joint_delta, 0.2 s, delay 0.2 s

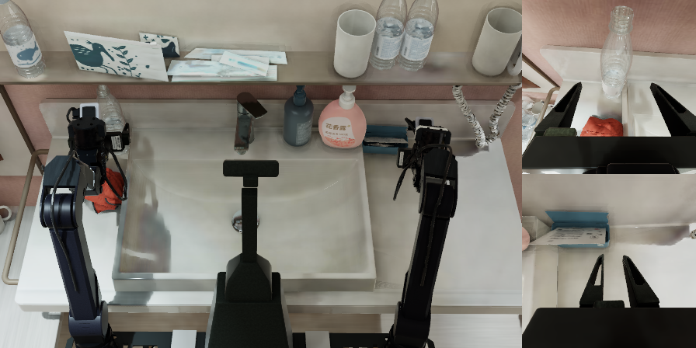R joints -11 100 -47 -29 6 -2, 450 -403 95, 77 -6 -63, -8 -100 1, 26. L joints 3 91 -43 -39 1 -2, 455 355 179, 90 6 -43, 7 -100 0, 101. Camera -498 -22 1404, 56 0 -83, 0 -100 0

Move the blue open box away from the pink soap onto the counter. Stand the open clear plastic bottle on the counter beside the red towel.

R515582459455483511499 L497569435501499498500
